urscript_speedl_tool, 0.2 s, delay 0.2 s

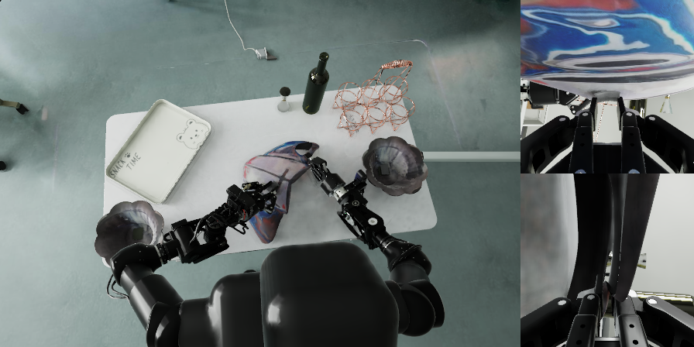R 163 1100 419, -54 20 82, -8 -98 18, 10. L 28 1053 294, 63 47 62, -74 13 66, 26. Camera 1166, -1 95 31, 100 1 0

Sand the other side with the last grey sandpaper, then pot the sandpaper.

speedl(in_tool([-0.001, 0.001, 0.002, 0.00, 0.00, 0.00]), a=5) # right
rq_move(255) # right
speedl(in_tool([0.005, 0.029, -0.003, -0.04, -0.01, -0.07]), a=5) # left
rq_move(255) # left
